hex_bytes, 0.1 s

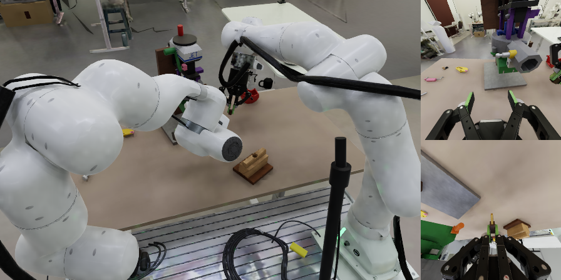R 81 711 980, -21 89 -40, 96 11 -25, 13. L -83 697 851, -41 45 80, 90 3 44, 85. Camera 834, 0 66 75, 100 0 0

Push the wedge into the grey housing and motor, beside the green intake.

7C67A376A87A74C858FFE80080080080080080007D
